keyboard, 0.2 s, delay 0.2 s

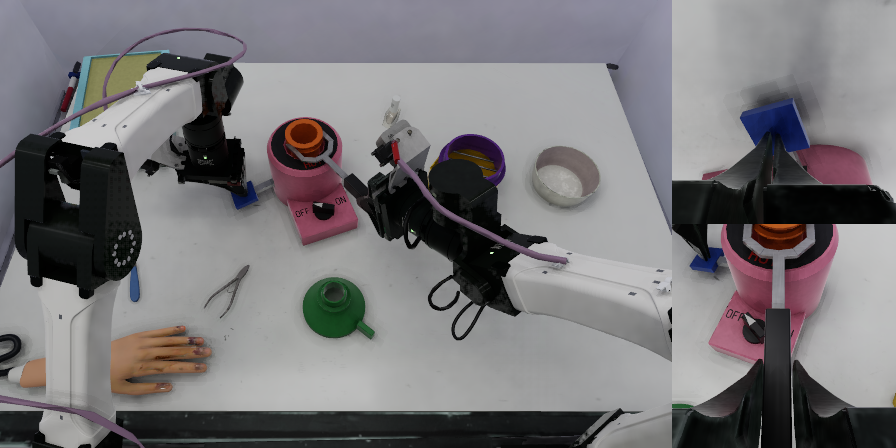R 50 597 397, -61 32 72, 76 0 65, 18. L -164 689 470, -8 100 1, -1 -1 100, 0. Camera 727, 0 86 51, 100 -1 0

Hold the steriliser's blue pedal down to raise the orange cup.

R> a2 f1 w4 x18
